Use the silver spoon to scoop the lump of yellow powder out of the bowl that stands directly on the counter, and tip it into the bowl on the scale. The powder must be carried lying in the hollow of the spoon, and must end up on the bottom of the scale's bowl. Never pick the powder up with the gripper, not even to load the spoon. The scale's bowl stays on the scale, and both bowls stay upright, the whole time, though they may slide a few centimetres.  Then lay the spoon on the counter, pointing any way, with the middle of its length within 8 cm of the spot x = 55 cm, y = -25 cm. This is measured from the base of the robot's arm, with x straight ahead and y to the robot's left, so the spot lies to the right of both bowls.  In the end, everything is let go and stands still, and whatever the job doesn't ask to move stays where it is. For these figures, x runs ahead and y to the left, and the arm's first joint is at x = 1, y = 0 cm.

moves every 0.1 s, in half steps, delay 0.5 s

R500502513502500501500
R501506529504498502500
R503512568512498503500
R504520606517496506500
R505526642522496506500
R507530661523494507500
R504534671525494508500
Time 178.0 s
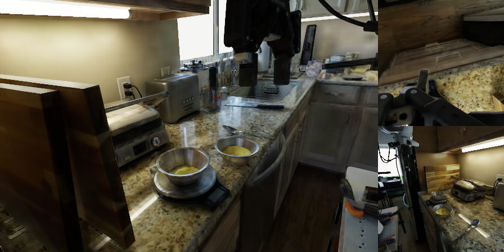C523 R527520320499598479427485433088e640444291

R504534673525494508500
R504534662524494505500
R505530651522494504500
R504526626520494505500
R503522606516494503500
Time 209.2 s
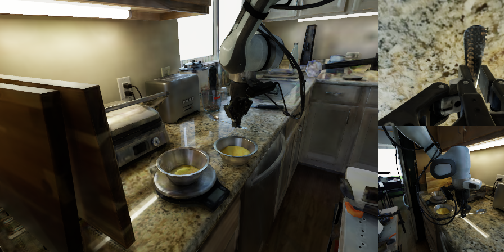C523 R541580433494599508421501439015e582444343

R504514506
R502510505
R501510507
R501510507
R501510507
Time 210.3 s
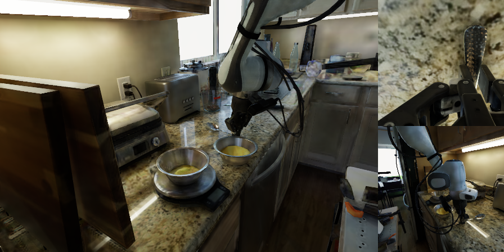C523 R541593432490599513421501438015e577448348

R497498501499500502525
R499498502499500502525
R499498502500500500524
R499498502500500500516
R499498502500500500507
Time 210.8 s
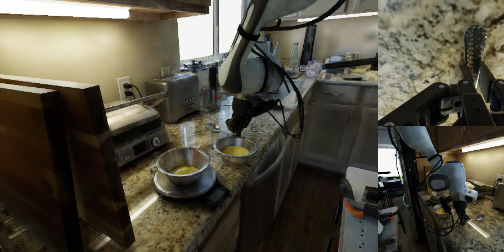C523 R542594433490599514421501438015e577449349

hold
hold
hold
hold
hold
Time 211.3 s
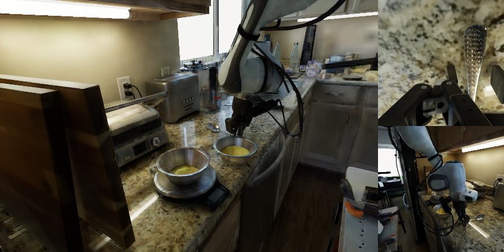C523 R541594433489598514421500438040e577449349

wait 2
R502484496498500499500
R505470494495500496500
R511436487490500493500
R514404480486502489500
R515380474484504488523
R516368468482504487523
R515384465483504490538
R516402468485504490529
R515434474489504490529
R512460479493504492520
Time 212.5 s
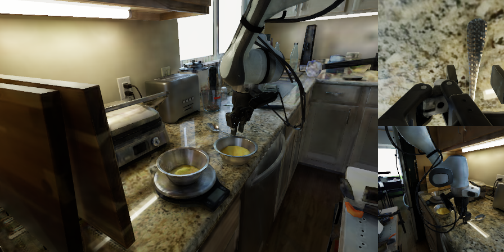C523 R542589433492599511423501437040e579447347

R508482484495504493511
R506494487496504494500
R505496489496504494500
R507496490498504495500
R506496492498504495500
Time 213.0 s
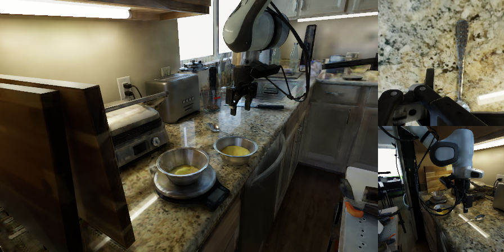C523 R544567430497600502423499436082e589440338

R506496492498504495500
R503496493
R501496494
R502496496
hold
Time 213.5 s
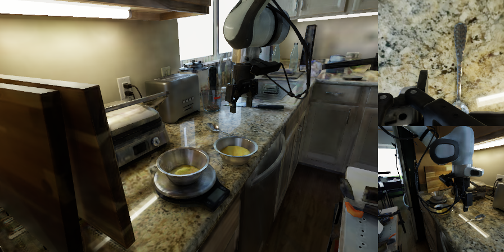C523 R545566429498600501423499437089e590439337

hold
hold
hold
hold
hold
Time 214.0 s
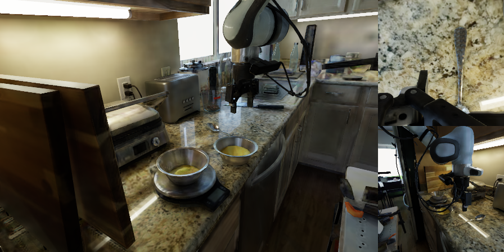C523 R545566428500600500422500438089e590439337

hold
hold
hold
hold
hold
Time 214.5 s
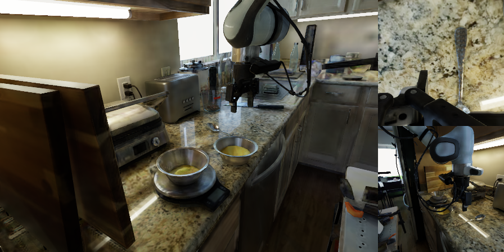C523 R545566428500600500422500438089e591439336

hold
hold
hold
hold
hold
